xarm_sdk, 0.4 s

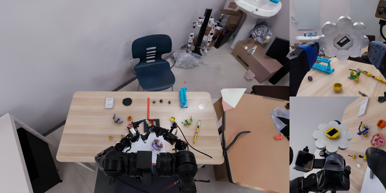R 258 -29 253, 62 77 -13, 27 -37 -89, 87. L 281 8 237, 50 -75 43, -83 -56 -2, 63. Camera -139 9 1249, 53 2 -85, 1 -100 -2
right.set_servo_cartesian([258.5, -29.3, 252.7, -98.6, -26.2, -35.3])
right.set_gripper_position(814)
left.set_servo_cartesian([281.0, 8.0, 236.6, -2.4, -64.4, 126.1])
left.set_gripper_position(588)

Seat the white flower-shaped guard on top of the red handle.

right.set_servo_cartesian([261.5, -23.6, 252.1, -98.8, -25.9, -35.1])
right.set_gripper_position(819)
left.set_servo_cartesian([280.8, 7.9, 236.3, -2.4, -64.5, 126.0])
left.set_gripper_position(203)
